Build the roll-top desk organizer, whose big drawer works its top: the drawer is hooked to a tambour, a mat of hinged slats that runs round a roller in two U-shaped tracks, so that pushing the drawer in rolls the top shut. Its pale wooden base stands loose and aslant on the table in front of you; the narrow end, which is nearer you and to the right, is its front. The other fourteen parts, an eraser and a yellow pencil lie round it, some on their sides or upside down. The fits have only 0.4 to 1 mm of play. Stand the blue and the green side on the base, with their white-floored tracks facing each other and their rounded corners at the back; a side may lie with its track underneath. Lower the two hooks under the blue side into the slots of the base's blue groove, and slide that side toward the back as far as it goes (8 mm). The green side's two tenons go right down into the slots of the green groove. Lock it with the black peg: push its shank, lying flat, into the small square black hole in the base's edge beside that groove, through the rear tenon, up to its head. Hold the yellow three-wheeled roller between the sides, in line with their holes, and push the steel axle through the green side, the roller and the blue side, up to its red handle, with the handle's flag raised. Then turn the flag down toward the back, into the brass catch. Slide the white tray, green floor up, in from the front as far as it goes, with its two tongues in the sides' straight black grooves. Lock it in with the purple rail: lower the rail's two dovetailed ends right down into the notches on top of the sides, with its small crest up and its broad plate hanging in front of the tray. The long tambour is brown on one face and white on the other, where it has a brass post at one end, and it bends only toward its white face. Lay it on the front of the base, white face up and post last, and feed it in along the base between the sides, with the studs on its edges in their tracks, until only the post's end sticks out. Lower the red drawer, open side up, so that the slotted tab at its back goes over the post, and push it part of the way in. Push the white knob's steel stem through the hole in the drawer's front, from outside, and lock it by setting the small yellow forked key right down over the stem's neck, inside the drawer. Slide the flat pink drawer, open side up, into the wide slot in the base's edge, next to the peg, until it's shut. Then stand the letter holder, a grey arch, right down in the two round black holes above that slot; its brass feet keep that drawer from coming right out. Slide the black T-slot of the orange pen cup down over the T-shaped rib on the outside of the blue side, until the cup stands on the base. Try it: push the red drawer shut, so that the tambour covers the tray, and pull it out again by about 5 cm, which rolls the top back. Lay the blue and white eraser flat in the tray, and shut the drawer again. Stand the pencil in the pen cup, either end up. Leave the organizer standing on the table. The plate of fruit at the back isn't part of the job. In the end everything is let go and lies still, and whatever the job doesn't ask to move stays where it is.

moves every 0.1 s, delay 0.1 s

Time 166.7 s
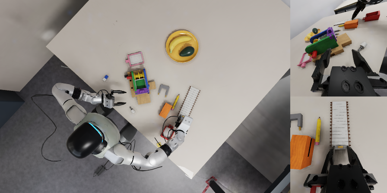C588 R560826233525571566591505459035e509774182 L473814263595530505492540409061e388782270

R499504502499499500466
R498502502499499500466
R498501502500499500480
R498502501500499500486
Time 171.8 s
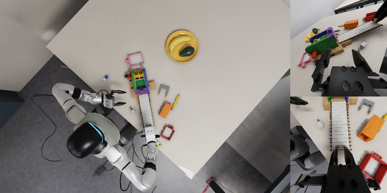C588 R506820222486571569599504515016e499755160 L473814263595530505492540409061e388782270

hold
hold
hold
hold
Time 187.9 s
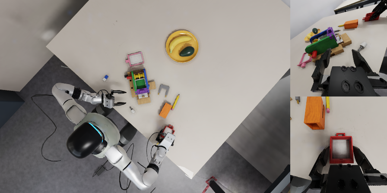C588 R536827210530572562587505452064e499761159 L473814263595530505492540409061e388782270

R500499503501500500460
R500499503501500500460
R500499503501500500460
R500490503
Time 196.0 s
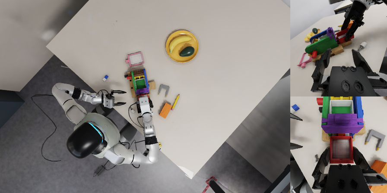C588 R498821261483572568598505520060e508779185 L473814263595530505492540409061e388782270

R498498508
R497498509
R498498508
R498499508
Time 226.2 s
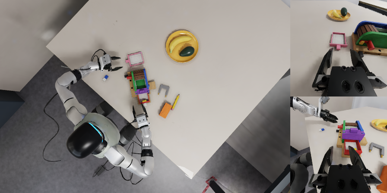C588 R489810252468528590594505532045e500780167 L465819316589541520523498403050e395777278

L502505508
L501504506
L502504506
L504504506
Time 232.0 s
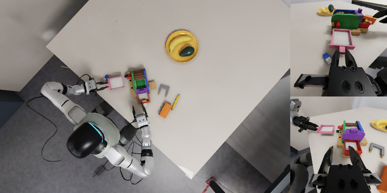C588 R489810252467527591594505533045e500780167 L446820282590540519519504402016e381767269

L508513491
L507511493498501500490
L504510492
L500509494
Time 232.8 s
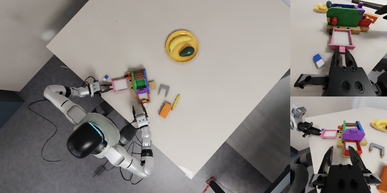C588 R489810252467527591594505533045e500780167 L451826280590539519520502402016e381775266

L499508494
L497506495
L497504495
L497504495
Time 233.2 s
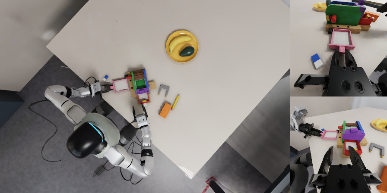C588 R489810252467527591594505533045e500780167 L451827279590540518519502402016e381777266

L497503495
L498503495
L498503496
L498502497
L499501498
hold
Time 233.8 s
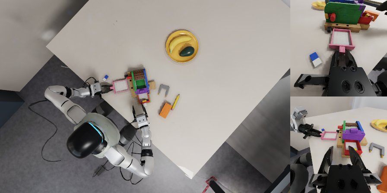C588 R489810252467527591594505533045e500780167 L451828279590541518519501402016e381777266

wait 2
L503500500
L505501501
L507501501499501500490
L506501501
L504501501
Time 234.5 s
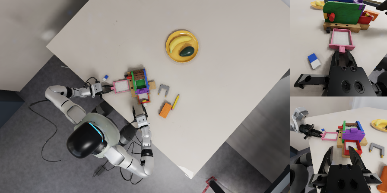C588 R489810252467527591594505533045e500780167 L452828278590541516518501402016e382777266

L502501502
L501500502
L501500502
L501499503
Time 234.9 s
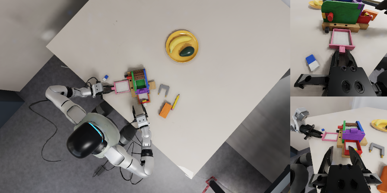C588 R489810252467527591594505533045e500780167 L453828278590541515517500401016e382778266

L501500503
L500500502
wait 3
L500500501
L500500502
hold
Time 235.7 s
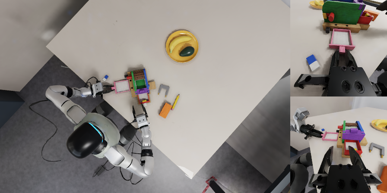C588 R489810252467527591594505533045e500780167 L453828278590541516517500402016e382778266

hold
hold
hold
L501499501500499500507
L502498500501500499500
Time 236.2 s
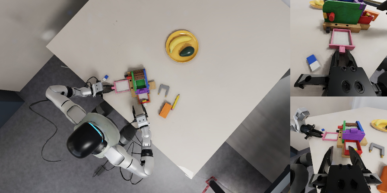C588 R489810252467527591594505533045e500780167 L453829279590541516518500402016e382778266

L503498501500499499500
L504498501
L505498501
L505498501
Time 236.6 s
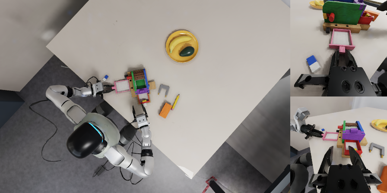C588 R489810252467527591594505533045e500780167 L453828279590541516517500402016e382778266

L506498500
L506499501
L508499501
L509499501
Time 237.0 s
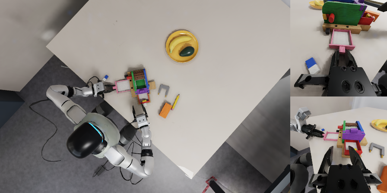C588 R489810252467527591594505533045e500780167 L455828279590541516518500402016e383779267

L507499500
L507498500
L507498500
L508498501
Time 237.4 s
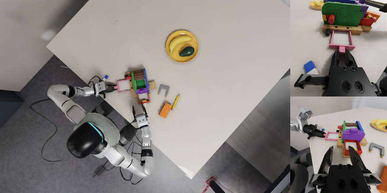C588 R489810252467527591594505533045e500780167 L457828280590541516518500402016e384780267

L509499500
L509499501
L508498500
L508498500
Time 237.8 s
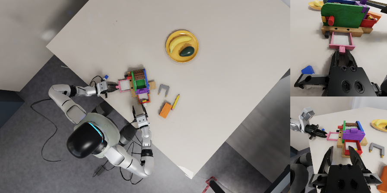C588 R489810252467527591594505533045e500780167 L459828280590541516518500402016e385781268

L509499500
L509499500
L509499500
L509499500
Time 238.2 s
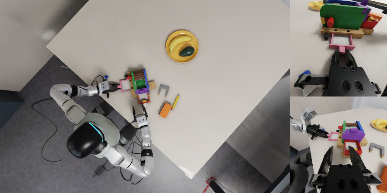C588 R489810252467527591594505533045e500780167 L462828281590541516518500402016e386782268

L508499500
L508499499
L509498500
L508498499
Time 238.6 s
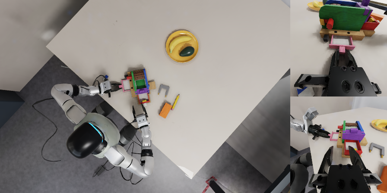C588 R489810252467527591594505533045e500780167 L464828281590541517518500402016e387783269

L508499500
L509499500
L509499500
L508499502
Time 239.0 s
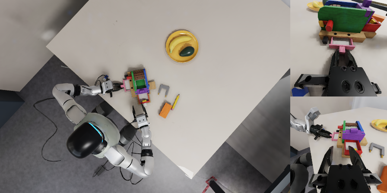C588 R489810252467527591594505533045e500780167 L467828281590541517518500402016e389784269

L508499502
L508499502
L508499502
L509499502
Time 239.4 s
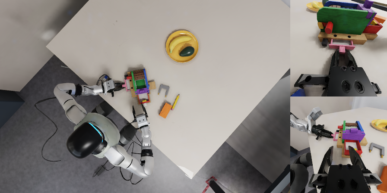C588 R489810252467527591594505533045e500780167 L469828282590541517518500402016e390785270

L508499501
L508499501
L509499501
L509499501
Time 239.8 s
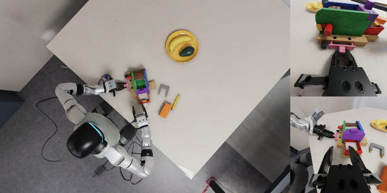C588 R489810252467527591594505533045e500780167 L472828282590541517518500402016e392786270

L509498502
L509498502
L508498501
L505498501
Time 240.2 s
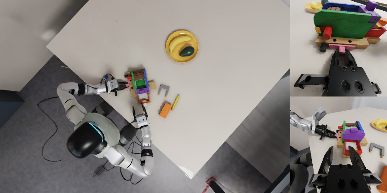C588 R489810252467527591594505533045e500780167 L474828283590541516518500402016e393787271

L503498500
L503498500
L503498500
L503498500
L500500500
hold
L499499500
hold
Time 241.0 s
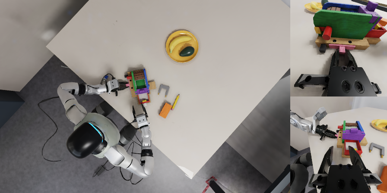C588 R489810252467527591594505533045e500780167 L474828283590541516518500402016e393788271

hold
R505497494498502500509 L499499499500500500514
R510494488497504500509 L499499499500500500509
R519489483494508500514 L493491498
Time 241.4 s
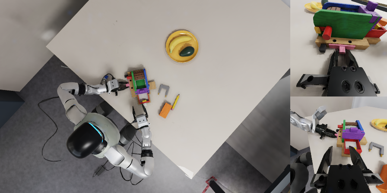C588 R490810251468529590595505532050e500779166 L474828283590541516518500402023e393787271

R526485482493511501510 L487484497
R534485486490514501514 L485474499
R538487491488515501510 L488467500499499496500
R528492497492511501506 L493473501499499496500
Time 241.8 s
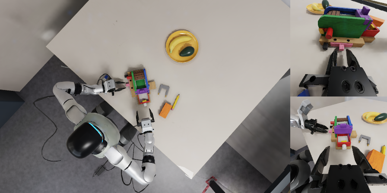C588 R500806244480539590598507518068e501768162 L469823282589542516517501402025e389781271

R526494502492511501510 L497472509499498493500
R527495505492511501509 L498468517500498492500
R530495506490512500505 L496466522500497491500
R533499511489514501500 L497472527501498489509
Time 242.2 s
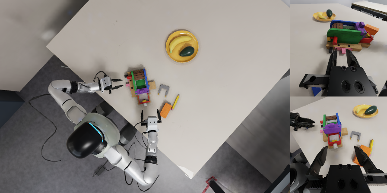C588 R510804245492549587599509504079e503764164 L467813287592536518520499402025e387774272

R538503516487517500500 L497479532503498487509
R529504512489513501500 L497488529503498491505
R524511514489512501500 L496496519503498494509
R523516520489513500500 L496502511503499496509
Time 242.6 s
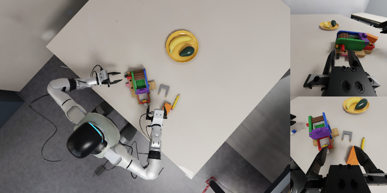C588 R518805250503558581599509490079e507766171 L466808294595526520521498402035e386773273

R522516526489513500500 L497504509503500496506
R520519521489512499500 L497504507503500498500
R515519518491510500500 L498502504
R512517517494508499500 L499499502
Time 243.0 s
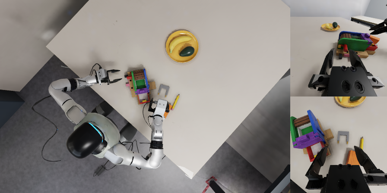C588 R523811259511567573597508478079e510772182 L465809296595521521522498402042e387776272

R511512515496506499500
R510506510497504498500
R509503509498503498500
R508501509499503498500
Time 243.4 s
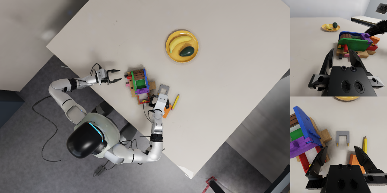C588 R525817264515572568596507472079e510775190 L465809296596521521521499402042e387776272

R507501510500502498500
R507500509500502498500
R507498507500502498500
R506498508
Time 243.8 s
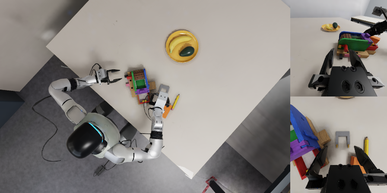C588 R525819266516573566595507470079e510776192 L465809297596521521521499402042e387776272

R506499508501501497500
R505498508
R506495506502500498500
R505493504
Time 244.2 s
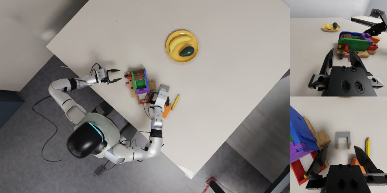C588 R526821267517573566595506469079e509777194 L465809297596521521521499402042e387776272

R504493504
R505492504
R504493504
R504494503
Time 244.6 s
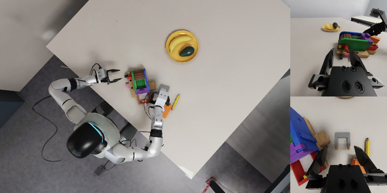C588 R526820267517573566595506469079e509777194 L465809297596521521521499402042e387776272

R503496502
R502497501
R501498501
hold
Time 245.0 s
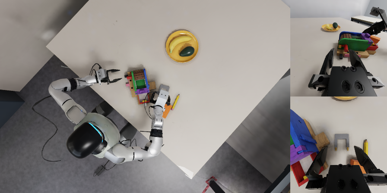C588 R527819268518572567595505469079e509776195 L465809297596521521521500402042e387776272

hold
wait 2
R503507502
R506513505
R507519507500500499495
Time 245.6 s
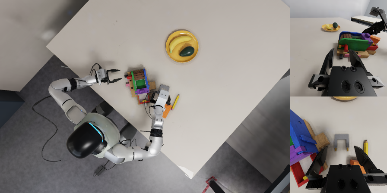C588 R527820269518572567595506469079e509777195 L465809297596521521521500402042e387776272

R506522508499500499495
R504518506
R503514504
R502508502
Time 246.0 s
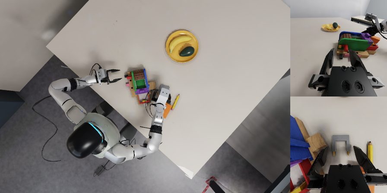C588 R529826271518572567595505469075e508779199 L465809297596521521521500402042e387776272

R499506502
R499503501500500500460
R498502501500499500460
R498502500500499500460
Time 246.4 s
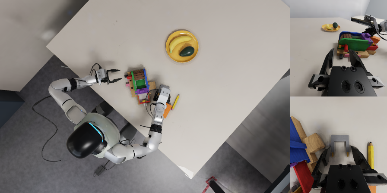C588 R530827272519572567595505468059e507780200 L465809297596521521521500402042e387776272

R498502500500499500460
R498502500500500500460
R498502500499500500460
R498492499
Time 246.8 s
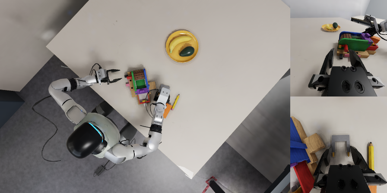C588 R530827272519572567595505468056e507780200 L465809297596521521521500402042e387776272

R498482497
R499471495502499498490
R500464494504499494490
R498460491506498489490
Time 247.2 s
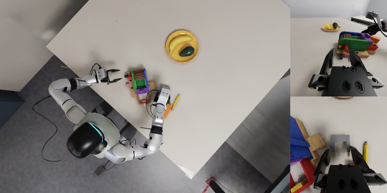C588 R530822270520572566595502469056e509777197 L465809297596521521521500402042e387776272

R496459489507497487490
R496464490507498488490
R495462492508498486490
R494460491508497484490
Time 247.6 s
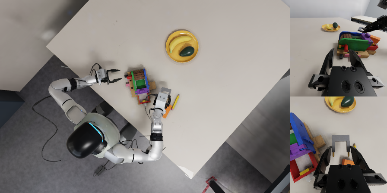C588 R530808265530563572595487472056e511773189 L465809297596521521521500402042e387776272

R496468493507498487490
R495468494508498485490
R495466493509498483490
R494461491510498479490
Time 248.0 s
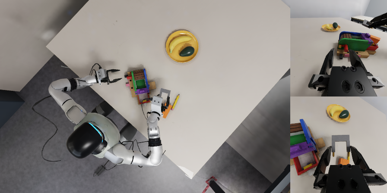C588 R528798263536553577593475473056e511770184 L465809297596521521521500402042e387776272

R491462493510497478490
R489465494510497478490
R490467495510497477490
R489471496510497477490e497505492
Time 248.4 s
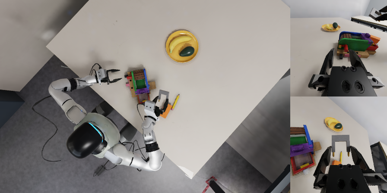C588 R524786260544534583585455473056e510768179 L465809297596521521521500402042e387776272

R488474496510497477490e497506494
R488475497510498477490
R487474499511498477490
R485481500510498478490 L501498499498500499509
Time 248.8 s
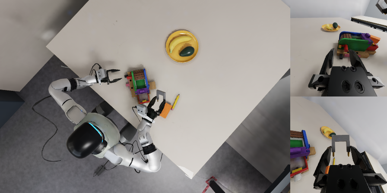C588 R519777260547512587572437470056e509769177 L465809297596521521521500402042e387776272

R485484500509498478490 L502496498495501498509
R485486501509498477490 L504492495491501495515
R484487502509497477490 L505488493487501493511
R483489504509497477490 L507482489484502490515
